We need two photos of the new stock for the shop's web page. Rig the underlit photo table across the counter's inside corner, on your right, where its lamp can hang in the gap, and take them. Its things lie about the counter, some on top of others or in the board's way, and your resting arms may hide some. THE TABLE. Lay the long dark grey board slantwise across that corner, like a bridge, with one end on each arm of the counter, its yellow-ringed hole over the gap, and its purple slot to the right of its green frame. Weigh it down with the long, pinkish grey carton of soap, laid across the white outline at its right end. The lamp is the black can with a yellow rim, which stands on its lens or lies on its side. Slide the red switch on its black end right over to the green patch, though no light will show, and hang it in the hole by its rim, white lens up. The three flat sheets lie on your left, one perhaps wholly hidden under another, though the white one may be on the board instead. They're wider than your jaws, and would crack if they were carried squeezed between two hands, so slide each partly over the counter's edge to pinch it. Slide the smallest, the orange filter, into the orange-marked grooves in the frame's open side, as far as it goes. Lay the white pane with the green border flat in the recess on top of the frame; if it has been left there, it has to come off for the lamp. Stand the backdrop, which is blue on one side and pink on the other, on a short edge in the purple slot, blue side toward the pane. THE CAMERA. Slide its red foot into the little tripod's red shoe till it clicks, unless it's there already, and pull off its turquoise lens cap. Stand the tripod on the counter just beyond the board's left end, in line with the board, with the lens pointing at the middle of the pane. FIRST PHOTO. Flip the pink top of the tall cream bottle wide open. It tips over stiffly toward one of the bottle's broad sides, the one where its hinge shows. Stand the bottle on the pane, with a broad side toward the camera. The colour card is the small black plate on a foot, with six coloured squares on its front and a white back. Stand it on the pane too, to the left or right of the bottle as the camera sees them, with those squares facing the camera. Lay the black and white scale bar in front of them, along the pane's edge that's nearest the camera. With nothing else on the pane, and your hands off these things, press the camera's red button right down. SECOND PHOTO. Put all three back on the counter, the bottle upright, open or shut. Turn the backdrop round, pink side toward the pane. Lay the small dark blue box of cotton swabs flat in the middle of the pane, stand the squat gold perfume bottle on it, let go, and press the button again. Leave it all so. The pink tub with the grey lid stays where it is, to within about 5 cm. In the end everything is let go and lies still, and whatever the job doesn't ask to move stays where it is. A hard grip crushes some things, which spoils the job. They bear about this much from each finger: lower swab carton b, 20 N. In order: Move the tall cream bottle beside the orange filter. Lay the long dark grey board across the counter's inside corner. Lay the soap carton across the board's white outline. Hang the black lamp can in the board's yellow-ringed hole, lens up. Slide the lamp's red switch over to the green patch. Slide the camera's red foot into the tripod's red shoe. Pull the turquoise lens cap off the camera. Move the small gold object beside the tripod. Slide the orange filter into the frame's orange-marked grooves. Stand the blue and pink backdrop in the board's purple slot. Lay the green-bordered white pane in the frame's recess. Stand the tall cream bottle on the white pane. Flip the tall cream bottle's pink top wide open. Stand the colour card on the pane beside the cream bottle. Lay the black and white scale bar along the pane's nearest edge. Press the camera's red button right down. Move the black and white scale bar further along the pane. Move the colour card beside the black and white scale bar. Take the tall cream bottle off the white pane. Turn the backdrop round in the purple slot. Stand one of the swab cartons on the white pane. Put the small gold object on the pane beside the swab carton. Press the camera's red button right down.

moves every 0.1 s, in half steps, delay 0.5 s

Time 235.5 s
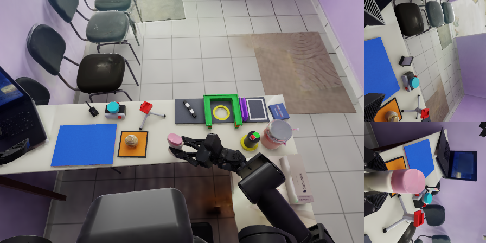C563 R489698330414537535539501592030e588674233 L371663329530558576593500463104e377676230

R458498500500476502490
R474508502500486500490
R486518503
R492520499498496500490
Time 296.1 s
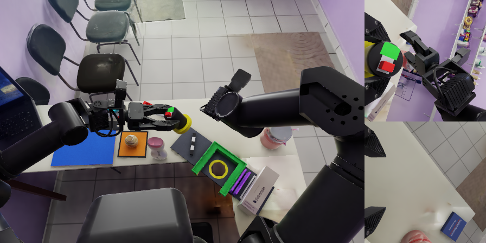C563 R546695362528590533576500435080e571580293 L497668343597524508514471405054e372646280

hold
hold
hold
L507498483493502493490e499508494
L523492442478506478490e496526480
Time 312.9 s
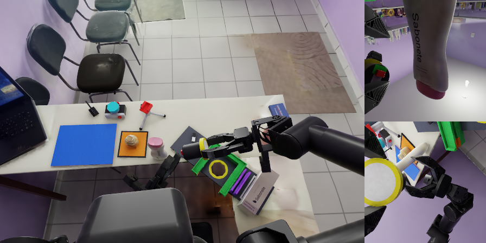C563 R516680319407536492480434428076e606602266 L495697320553451569471413460072e401690232

R498506500501496490490e493484509
R502520500505488463490e472446526
R518530500511480435490e447404539
R541524509519478418490e427382536
R561514515521480422490e426390522
R551498514516486446490e445426509
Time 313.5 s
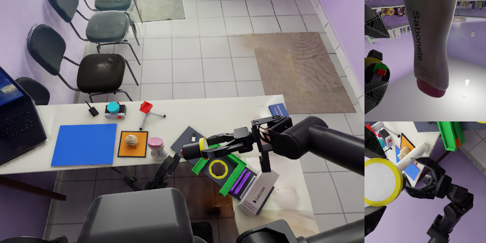C563 R516681319408537492480434428076e605600267 L495697320553450569470413460072e400690231

R523494506508494477490e476468500
R502496500
hold
hold
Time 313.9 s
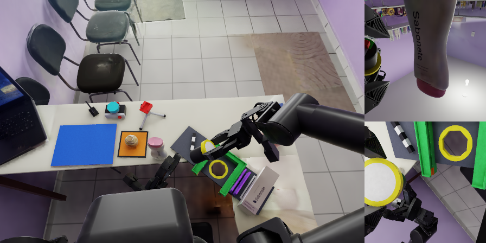C563 R523688320436576488461454420076e596585273 L495697320553450569470413460072e400690231

hold
R505516486499492490490e495502508
R521556458503476466490e484508527
R537588439513454445490e472516551
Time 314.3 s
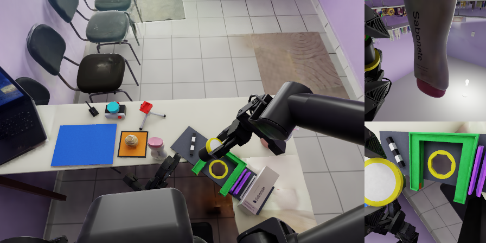C563 R528688322450586490458466416076e590577275 L495697320553450569470413460072e400690231

R540584448523440440490e465524559
R528558478528442449490e467528557
R508530495520458470490e477524540
R496510496507480491490e491512517
R498502498
R500500500
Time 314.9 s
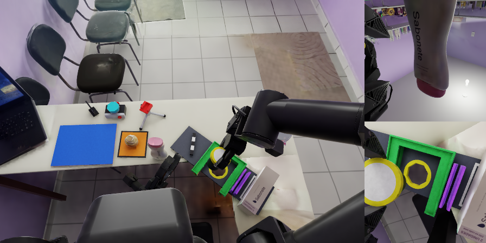C563 R535700316481598491470485406076e587579280 L495697320553450569470413460072e400690231

hold
hold
R500512500
R500520500
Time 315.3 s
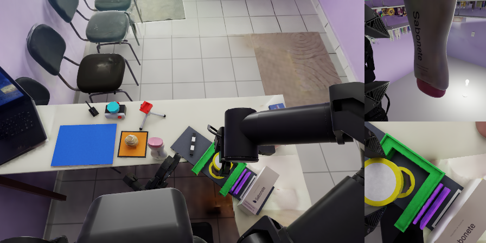C563 R538706314500600500492500400076e582582287 L495697320553450569470413460072e400690231

R502522498
R502518500
R502514500
R502514500
R502514502
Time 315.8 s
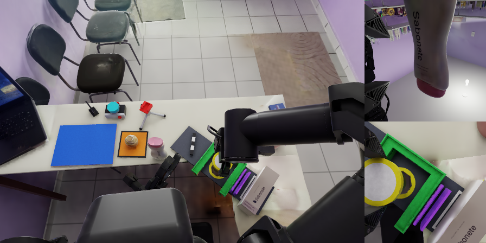C563 R538707314500600501493501400076e582583287 L495697320553450569470413460072e400690231

R500514500
R500512500
R500506500
hold
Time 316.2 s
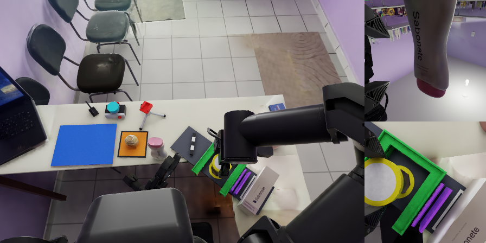C563 R538710314500600500493500400076e582585289 L495697320553450569470413460072e400690231

hold
hold
R498504502497502506490
R496504500495502514490
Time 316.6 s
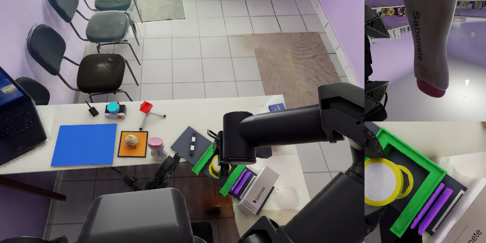C563 R538712314500600500493500400076e582586290 L495697320553450569470413460072e400690231

R500510500497502510490
R502514500
R500516498
R502516498
R500530498
R500500500
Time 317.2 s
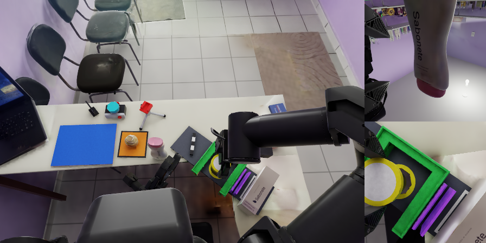C563 R537713314495600499492498400076e585588288 L495697320553450569470413460072e400690231

R500500500
R500490502
R500494500
R500494502
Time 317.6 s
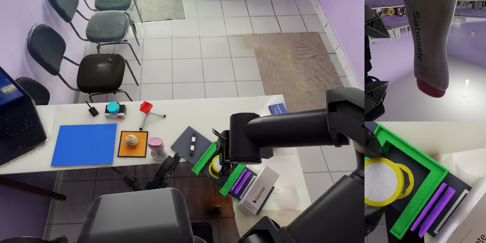C563 R538715314494600498492498400076e585589288 L495697320553450569470413460072e400690231

hold
hold
hold
hold
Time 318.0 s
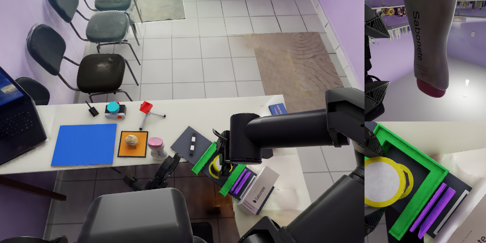C563 R538715314494600498492498400076e585589289 L495697320553450569470413460072e400690231

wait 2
R500518498501500492490
R498538498505502484490
R496546496502500482490
R494542499501498486490
R496530498501498490490
R498526498501500490490
R498522500501500492490
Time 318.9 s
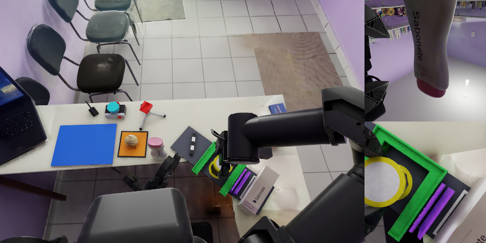C563 R538717314498600500491499400076e583590291 L495697320553450569470413460072e400690231

R496520500501498492490
R500516500501500494490
R498514500502500496490
R500510500
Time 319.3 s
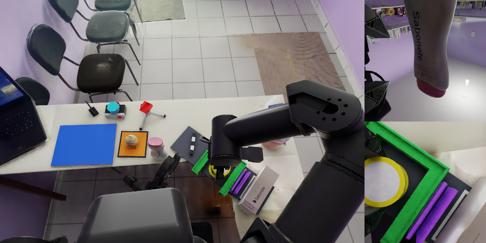C563 R538724314508600501491502400076e574594299 L495697320553450569470413460072e400690231

R498510500
R500512502
R500514502
R500510500
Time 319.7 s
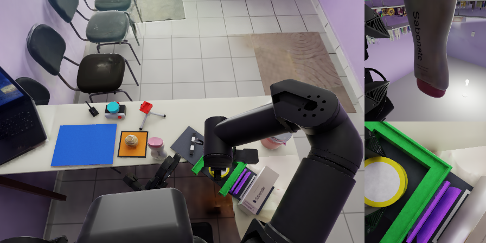C563 R537727314512599502491503401076e569596302 L495697320553450569470413460072e400690231

R500506500
hold
hold
hold
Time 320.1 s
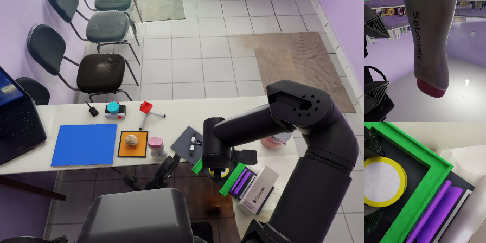C563 R537729314513599502490504401076e568598303 L495697320553450569470413460072e400690231

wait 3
R500500502500500500514
R500500502500500500508
R500500500500500500506
hold
hold
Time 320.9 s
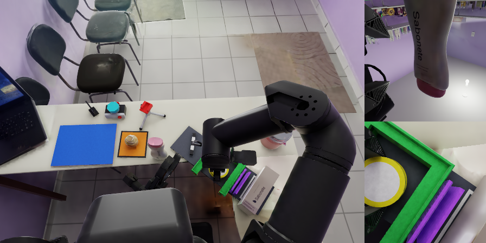C563 R537730314513599502491504401076e568598304 L495697320553450569470413460072e400690231

hold
hold
R500454498
R500410498
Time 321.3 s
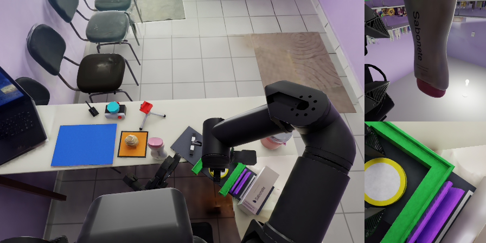C563 R537730314513599503491504401083e568598303 L495697320553450569470413460072e400690231

R497432510
R495474512
R500496500
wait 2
L504492502e500500496
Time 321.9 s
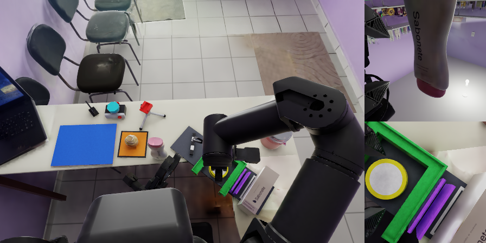C563 R537720314513599502491503400083e569592301 L495697320553450569470413460072e400690231

L512472503500502500500e503500492
L523444506502506498500e507502483
L529416508506506497500e512502477
L527398512508504499500e518504470
L521388512509504507500e519502462
L509386513511500515500e518500456
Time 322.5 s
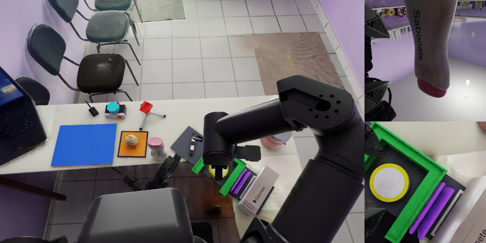C563 R537719314513599503491504401083e570590300 L496696320554451568471413460072e401690231

L491394517514492525500e520498452
L476412522515486535500e520496450
L454434530512478543500e520494448
L435460536508470551500e520490446
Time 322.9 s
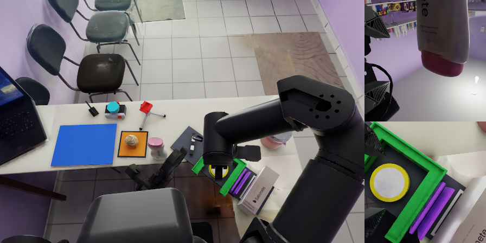C563 R537719314513599503491504401083e570590300 L503679321559449563471414458072e403690226

L413480539505462556500e518488446
L393498543503458556500e516486450
L383508538498456552500e514486455
L378512532496456549500e513486459
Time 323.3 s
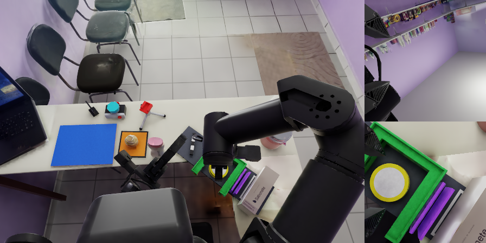C563 R537719314513599503491504401083e570590300 L502661325567459562495414449072e406690217

L387510520495462541500e511488465
L409506512497470530500e510490473
L444502505497482516500e507494483
L478500500498494504500e503498494
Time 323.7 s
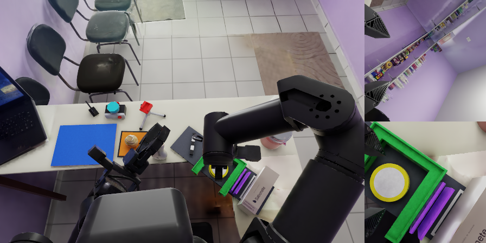C563 R537719314513599503491504401083e570590300 L484659334560485579544424452072e409687207

L494500501
hold
hold
hold
